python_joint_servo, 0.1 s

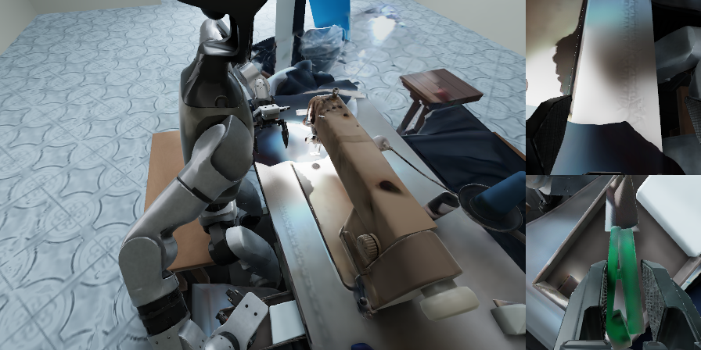R joints 47 -33 -39 25 3 -33 71, -29 -339 -5, 37 31 -88, 62 -78 -1, 22. L joints -33 96 -68 -40 -40 -4 -26, 130 70 86, 2 -78 -62, -100 -4 1, 82. Camera -14 -414 587, 15 61 -78, 97 -24 0
right.servo_j([0.819, -0.578, -0.676, 0.440, 0.045, -0.569, 1.240])
right.gripper.move(0.022)
left.servo_j([-0.582, 1.679, -1.188, -0.693, -0.704, -0.063, -0.458])
left.gripper.move(0.082)

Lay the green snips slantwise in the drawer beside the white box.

right.servo_j([0.830, -0.570, -0.680, 0.442, 0.040, -0.578, 1.229])
right.gripper.move(0.005)
